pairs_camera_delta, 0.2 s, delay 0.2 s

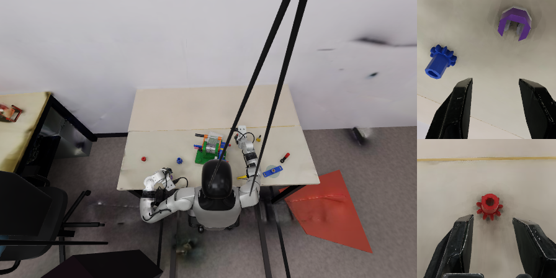R 202 -16 1230, -2 -27 96, 100 -4 1, 33. L -241 195 1090, 3 5 100, -85 52 0, 37. Camera 1119, -1 -49 -87

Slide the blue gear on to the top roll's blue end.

R: position x=+0 y=+0 z=+0 rotation rx=+0.0 ry=+0.1 rz=+0.0 grip=-1 | L: position x=+34 y=-32 z=+35 rotation rx=+9.0 ry=-9.8 rz=+11.2 grip=-1
